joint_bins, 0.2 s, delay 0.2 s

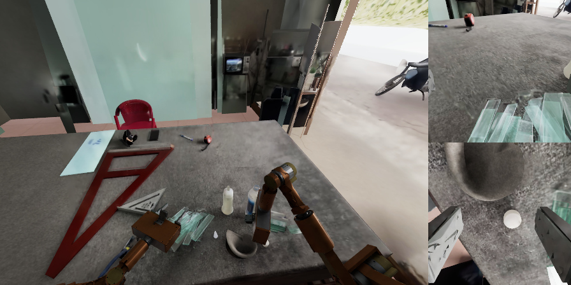R joints 136 -95 -102 -91 17 125 -38, 468 -159 117, 0 1 -100, 97 -26 0, 45. L joints 74 76 -32 -91 71 43 -102, 552 177 120, 89 -41 -18, -42 -91 1, 84. Base. Camera 117 4 785, 82 1 -58, 1 -100 0

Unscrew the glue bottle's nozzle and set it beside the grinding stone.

114 136 140 113 128 133 135 143 128 128 128 128 128 128 128 255 128 128 128
